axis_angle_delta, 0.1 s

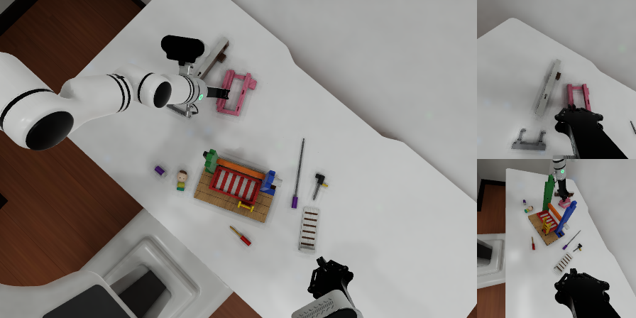R 343 -232 164, 33 36 -87, 94 -20 28, 3. L 497 214 27, 44 -5 -90, 43 -87 26, 7. Camera 319 -14 843, 9 9 -99, 68 -73 0

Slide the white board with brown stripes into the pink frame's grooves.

right position: -0.2 0.4 -0.7; rotation: -0.82 -0.02 0.57 4.3; gripper: 0.2
left position: 0.5 0.0 3.4; rotation: 0.41 -0.41 -0.81 1.0; gripper: 0.0
